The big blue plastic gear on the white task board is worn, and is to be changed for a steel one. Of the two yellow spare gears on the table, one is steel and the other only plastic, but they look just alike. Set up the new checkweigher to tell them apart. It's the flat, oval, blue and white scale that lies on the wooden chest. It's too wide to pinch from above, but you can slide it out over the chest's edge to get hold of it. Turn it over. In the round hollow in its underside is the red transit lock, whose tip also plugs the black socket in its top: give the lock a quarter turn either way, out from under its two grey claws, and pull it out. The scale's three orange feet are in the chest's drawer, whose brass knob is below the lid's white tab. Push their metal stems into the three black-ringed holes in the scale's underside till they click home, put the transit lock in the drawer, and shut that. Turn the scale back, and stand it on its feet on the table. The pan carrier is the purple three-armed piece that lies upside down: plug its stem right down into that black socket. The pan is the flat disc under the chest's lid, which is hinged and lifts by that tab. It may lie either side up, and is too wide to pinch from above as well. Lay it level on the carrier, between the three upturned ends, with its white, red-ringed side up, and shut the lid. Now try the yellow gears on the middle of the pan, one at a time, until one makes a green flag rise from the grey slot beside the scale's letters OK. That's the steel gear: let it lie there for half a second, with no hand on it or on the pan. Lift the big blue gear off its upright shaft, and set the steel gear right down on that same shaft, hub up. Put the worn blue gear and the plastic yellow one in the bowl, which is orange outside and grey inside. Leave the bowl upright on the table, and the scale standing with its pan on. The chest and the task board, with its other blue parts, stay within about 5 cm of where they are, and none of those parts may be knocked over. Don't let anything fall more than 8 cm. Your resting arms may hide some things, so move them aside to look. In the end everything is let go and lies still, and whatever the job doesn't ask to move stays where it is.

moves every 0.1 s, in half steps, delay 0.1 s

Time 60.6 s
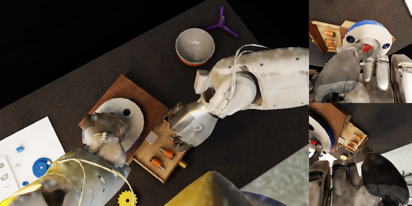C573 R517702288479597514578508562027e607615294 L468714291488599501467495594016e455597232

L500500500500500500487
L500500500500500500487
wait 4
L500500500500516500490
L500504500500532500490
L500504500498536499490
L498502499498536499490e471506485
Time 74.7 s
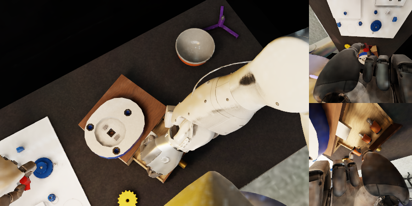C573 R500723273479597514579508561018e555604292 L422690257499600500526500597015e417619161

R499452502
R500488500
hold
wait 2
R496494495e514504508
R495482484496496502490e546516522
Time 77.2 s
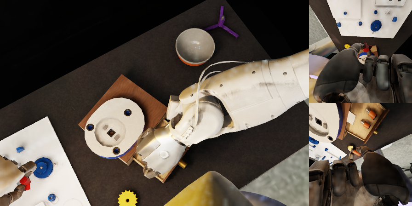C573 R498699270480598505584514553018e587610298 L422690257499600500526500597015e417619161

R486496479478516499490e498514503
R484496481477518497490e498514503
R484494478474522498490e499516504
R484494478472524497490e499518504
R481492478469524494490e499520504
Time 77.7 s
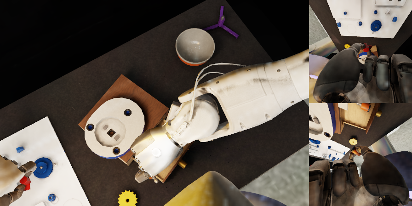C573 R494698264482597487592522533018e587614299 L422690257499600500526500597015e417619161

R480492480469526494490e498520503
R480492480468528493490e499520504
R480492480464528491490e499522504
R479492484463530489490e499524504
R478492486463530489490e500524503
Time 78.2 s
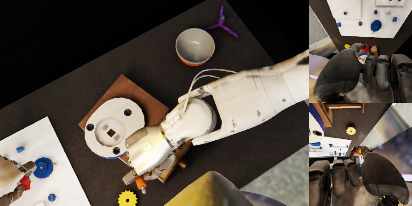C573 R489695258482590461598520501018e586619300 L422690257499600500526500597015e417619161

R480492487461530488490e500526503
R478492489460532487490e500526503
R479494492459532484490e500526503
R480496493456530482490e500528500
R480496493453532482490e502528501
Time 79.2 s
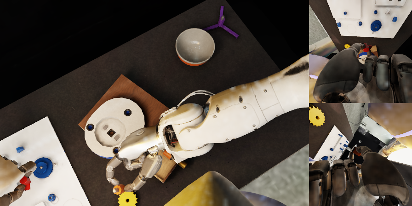C573 R478692253466544417578464450018e587634301 L422690257499600500526500597015e417619161

R488504499448526476490e504530495
R491504498448524476490e504530495
R491504498448524476490e505530494
R491504498445524476490e505530494
R493504500445522476490e505530494
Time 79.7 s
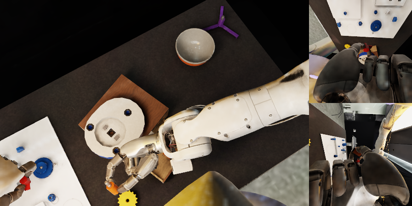C573 R475693253451509413554425462018e588643299 L422690257499600500526500597015e417619161

R493504500445520476490e506530492
R493504500444520478490e506530492
R494502501443518479490e507528490
R496502502444516481490e507528490
R496502502444516481490e507526490
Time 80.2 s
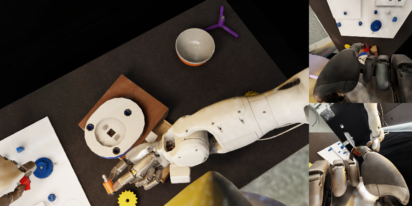C573 R473693253435478428532405501018e590650297 L422690257499600500526500597015e417619161

R495500504443516482490e508526489
R495498506445516483490e508526489
R496500509445516486490e508524489
R496500512445514486490e508524489
R498500513447514487490e510522487
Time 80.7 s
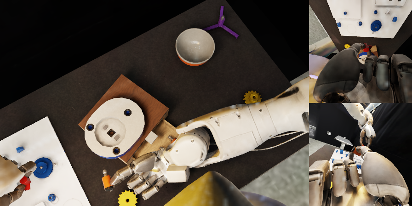C573 R472693255420457457521414547018e592657294 L422690257499600500526500597015e417619161

R498500516447514490490e510522487
R498500519449514491490e510520487
R499502522450514493490e510520487
R497504523453514492490e508518489
R499504524455514493490e508516489
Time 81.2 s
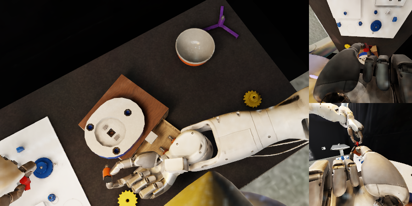C573 R471693260413452491523444580017e594663291 L422690257499600500526500597015e417619161

R502506524456514495490e510516487
R502508524458514496490e508516489
R502508527460514497490e507514488
R502508527464512498490e508514489
R503510525467512497490e508512489
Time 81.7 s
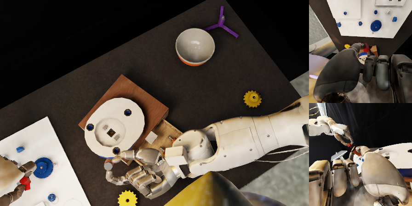C573 R472695267412458521533478592017e597667288 L422690257499600500526500597015e417619161

R505512524468512499490e507510490
R505512524471512498490e506510492
R506510522474512498490e506508492
R506510519476510499490e506508492
R505510516480508500490e503508492
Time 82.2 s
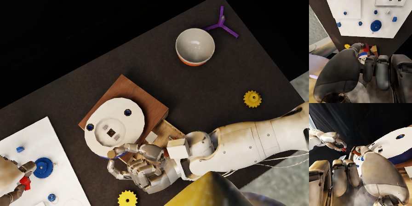C573 R473698273415468541543503590017e598670285 L422690257499600500526500597015e417619161

R504510515483508500490e504506495
R505508514486506499490e504504495
R503506510487504500490e502504497
R502506507492504501490e501504498
R502502504e501502498
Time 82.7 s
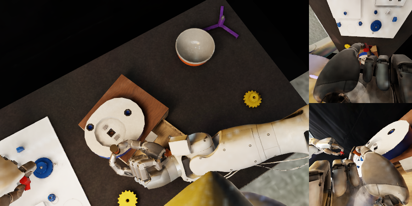C573 R474700277417475550548515586017e599671284 L422690257499600500526500597015e417619161

Re501500498
hold
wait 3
R498504499
R498508499
R498508499500500503490
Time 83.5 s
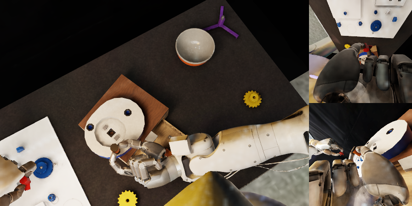C573 R474700277418475551549516586017e599672283 L422690257499600500526500597015e417619161

R499506502
R500506500
R498508499
R498510499
R500508500
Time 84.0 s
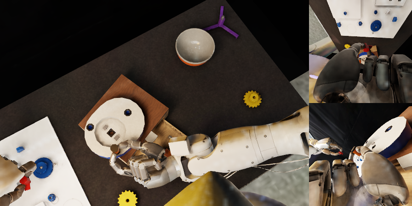C573 R474703277418474551549516586017e598673283 L422690257499600500526500597015e417619161

R500504500
R500504500e503512490
R500506500e504512488
R500508497
R500506497
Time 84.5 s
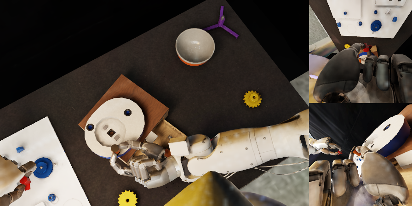C573 R474704277418474551549516586017e598675281 L422690257499600500526500597015e417619161

R500506500500498497490
hold
R500506500498500496490
R500508500498500493490
R500506500496500495490
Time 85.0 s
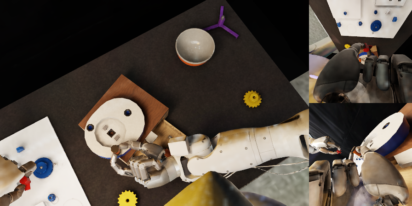C573 R474706277417477551548516586017e598675281 L422690257499600500526500597015e417619161

R500504500
R500508500
R501506498
R500504497e503510490
R498506499e504512488
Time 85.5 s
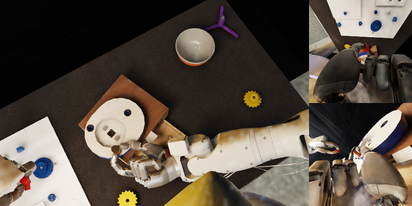C573 R474707277417479551549517586017e599675281 L422690257499600500526500597015e417619161

R500506500
R501506498
R501504498
R500504500
R500506500
R500504500
R501504498
R501506498
R500504500
R500504500
R500504500501500498519
R500504500501500498519
R500504500501500498515
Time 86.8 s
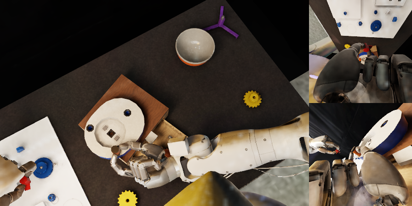C573 R474707277417478551548517586023e599676280 L422690257499600500526500597015e417619161

R502506501
R502506501
R502506501
R502506501
R500500503
R500494503
R502484501
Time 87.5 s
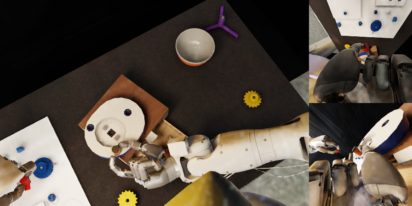C573 R474707277417478551549516586031e599676280 L422690257499600500526500597015e417619161

R500474500
R499472502
R499472502
R500472500
R500482500 Le501488506
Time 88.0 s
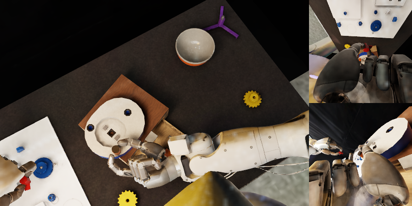C573 R474700277417478551549516586031e601674281 L422690257499600500526500597015e417619161

R500482500 Le501486506
R501474498503498500500
R503472500
R502472501506498499500
R500476500
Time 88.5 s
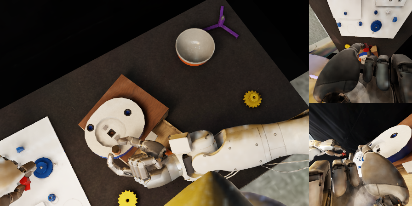C573 R474694277416478550548514587031e603671282 L422690257499600500525500597015e417618162

R502476497510498500494e508496499
R505474494514496501494e510494500
R505476494517494500500
R502486497510496500500 Le501486506
R506490495517494500500 Le501484508
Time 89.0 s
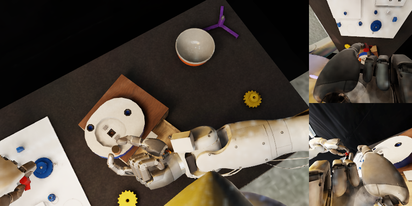C573 R475687276415472544545505589027e605668284 L422690257499600500525500597015e417617162

R511486488532490501500
R511486488534488501500
R511486488536488499500
R512486487537488501500
R514488488536488502500
